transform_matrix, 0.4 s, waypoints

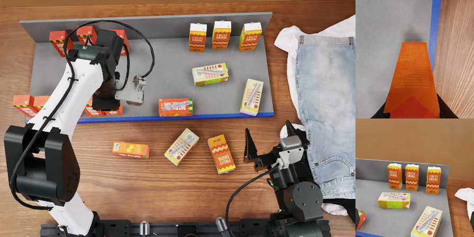R 237 -203 200, 98 19 -2, 19 -98 0, 93. L 351 205 107, 2 13 -99, -100 -2 -2, 29. Camera 38 2 901, 31 1 -95, -1 -100 -2
right matrix: 0.021 0.194 0.981 0.237 0.003 -0.981 0.194 -0.203 1.000 -0.001 -0.021 0.200; gripper: 0.093
left matrix: 0.019 -1.000 0.020 0.351 -0.992 -0.016 0.126 0.205 -0.125 -0.023 -0.992 0.107; gripper: 0.029

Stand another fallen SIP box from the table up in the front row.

right matrix: 0.020 0.194 0.981 0.237 0.002 -0.981 0.194 -0.203 1.000 -0.002 -0.020 0.200
left matrix: 0.015 -1.000 -0.012 0.350 -0.992 -0.016 0.128 0.204 -0.128 0.010 -0.992 0.098; gripper: 0.049
